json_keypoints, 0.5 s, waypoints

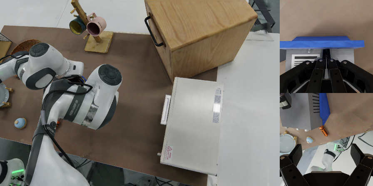R 390 -158 243, -14 62 -77, -70 -61 -36, 87. L 529 -47 105, -1 0 -100, -57 -82 0, 4. Camera 254 -572 924, 31 24 -92, 20 -96 -18
{"right": {"points": [406.7, -232.3, 335.6, 427.4, -124.9, 262.7, 351.8, -190.5, 223.7]}, "left": {"points": [529.7, -47.1, 224.5, 522.1, -56.6, 104.6, 535.9, -37.0, 104.5]}}

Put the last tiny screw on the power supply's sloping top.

{"right": {"points": [406.9, -232.2, 335.7, 427.6, -124.8, 262.6, 351.9, -190.5, 223.7]}, "left": {"points": [528.6, -45.6, 231.3, 523.0, -54.0, 111.3, 534.6, -37.3, 111.3]}}
